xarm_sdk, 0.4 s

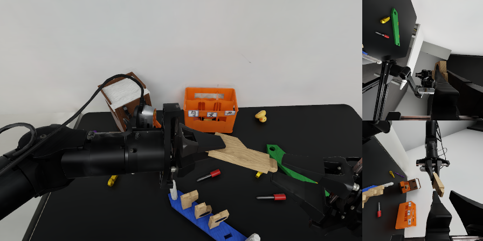R 145 -95 374, 50 87 -2, 27 -13 95, 28. L 186 -4 378, 15 -97 -19, 28 -14 95, 13. Camera 27 36 628, 65 3 -76, -1 -100 -4
right.set_servo_cartesian([144.8, -95.5, 374.3, 91.3, -17.5, 149.7])
right.set_gripper_position(242)
left.set_servo_cartesian([186.2, -3.9, 378.1, 101.0, 14.9, 11.5])
left.set_gripper_position(109)

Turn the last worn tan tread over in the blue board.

right.set_servo_cartesian([153.1, -82.6, 385.2, 89.6, -18.0, 149.9])
right.set_gripper_position(238)
left.set_servo_cartesian([186.4, -3.9, 378.3, 101.0, 14.8, 11.6])
left.set_gripper_position(62)
